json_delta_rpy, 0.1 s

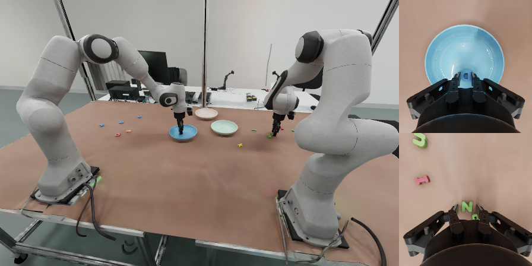R 582 -538 27, 0 0 -100, -99 11 0, 47. L 475 113 36, -1 0 -100, -91 -41 1, 26. Camera -470 -168 625, 84 13 -53, 16 -99 0

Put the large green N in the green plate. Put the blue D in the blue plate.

{"right": {"position": {"x": -0.1, "y": -0.3, "z": -1.4}, "grip": 0.51}, "left": {"position": {"x": 0.4, "y": 0.0, "z": -1.2}, "grip": 0.05}}
